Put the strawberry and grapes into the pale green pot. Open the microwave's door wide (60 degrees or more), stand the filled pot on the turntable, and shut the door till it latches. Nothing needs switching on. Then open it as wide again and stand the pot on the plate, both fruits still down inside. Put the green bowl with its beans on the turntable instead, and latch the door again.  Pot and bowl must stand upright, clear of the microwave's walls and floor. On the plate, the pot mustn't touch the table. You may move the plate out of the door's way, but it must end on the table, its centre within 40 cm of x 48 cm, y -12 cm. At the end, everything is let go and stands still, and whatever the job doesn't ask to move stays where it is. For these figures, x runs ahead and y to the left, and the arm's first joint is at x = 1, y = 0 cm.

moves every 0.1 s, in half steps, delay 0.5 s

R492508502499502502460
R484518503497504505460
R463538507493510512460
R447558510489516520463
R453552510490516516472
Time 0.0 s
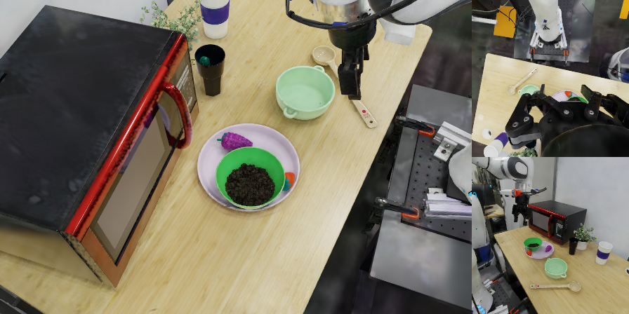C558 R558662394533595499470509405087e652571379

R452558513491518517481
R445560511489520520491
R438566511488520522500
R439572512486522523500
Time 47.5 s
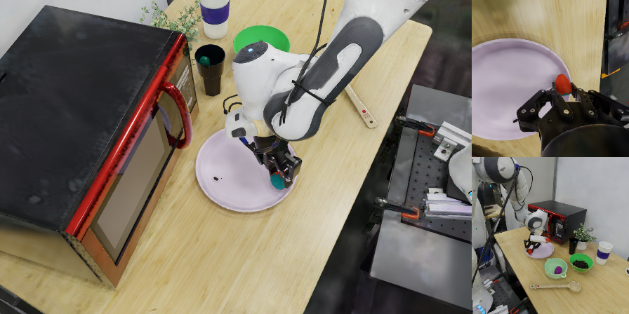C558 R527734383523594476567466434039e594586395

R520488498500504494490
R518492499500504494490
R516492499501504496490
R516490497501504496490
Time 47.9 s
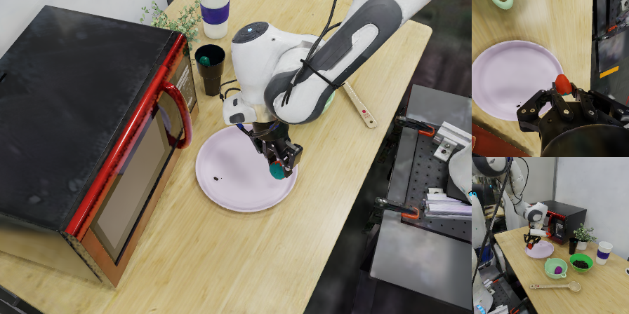C558 R526723383522594476568467434039e600582393

R512490498
R508490500
R504492501
R502496501
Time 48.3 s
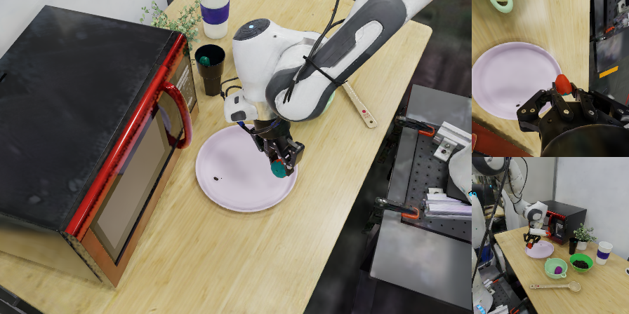C558 R527723383523594476567466434039e601581393

hold
hold
hold
hold
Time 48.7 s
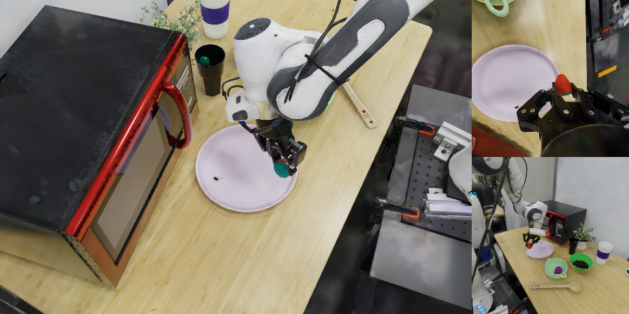C558 R528722383524594475566466433039e602581393

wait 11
R500500515502502501490
R504498528505502503490
R509494556508506506490
R516490581511510509490
R521486588514510510490
R527482594514510510490
R529480594516510512490
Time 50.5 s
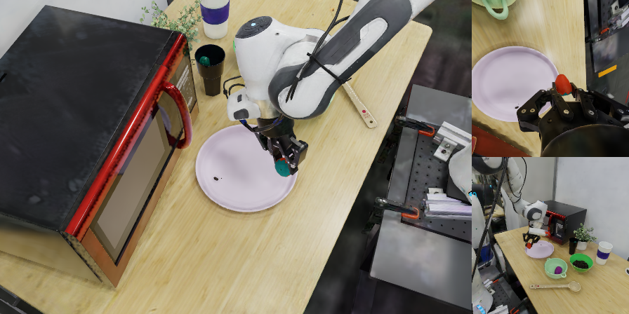C558 R529721384524594476565466433039e603580393

R529482596516510512490
R525484576514506510490
R525488576514506510490
R525490580514508510490
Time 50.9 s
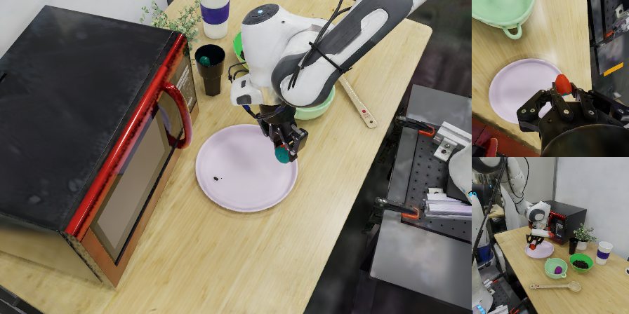C558 R530721395520596478562471427039e605579395

R526492590516508512490
R524492576514506510490
R526494578514508510490
R525494580514508510490
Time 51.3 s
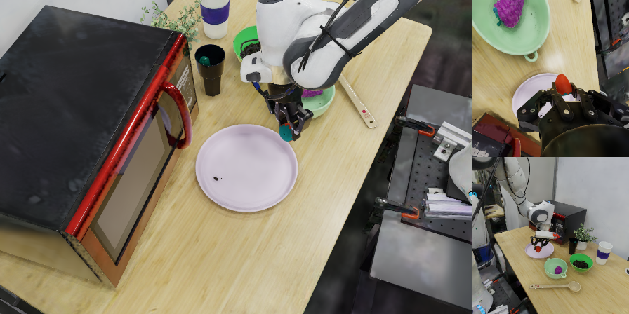C558 R532720408515598484559478422039e610577396

R525496589514508512490
R522496573511506509490
R522508573511506509490
R520522573514506510490
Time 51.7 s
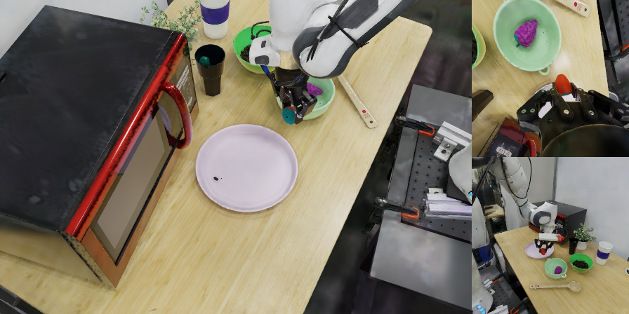C558 R535720420510599489556485418039e612576397

R519526567511504509490
R516546552508502506490
R509558537507500504490
R504564526505498503490
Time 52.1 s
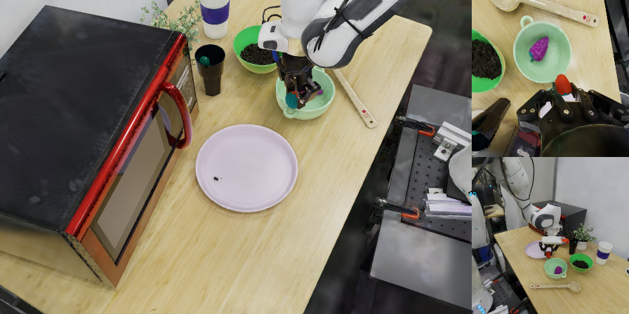C558 R538720432505600494551492415039e614576399

R501554518
R500548515
R498540513
R496534514
